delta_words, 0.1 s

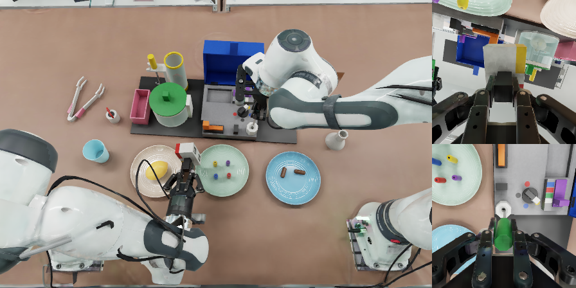R 120 832 419, -11 99 2, 7 -1 100, 22. L -106 897 249, 11 20 97, -97 24 6, 22. Camera 1034, -1 94 34, 100 1 0

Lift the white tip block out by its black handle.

R right 0 close 22 L left 35 up 11 near 4 tipnear 1 tipleft 5 close 22
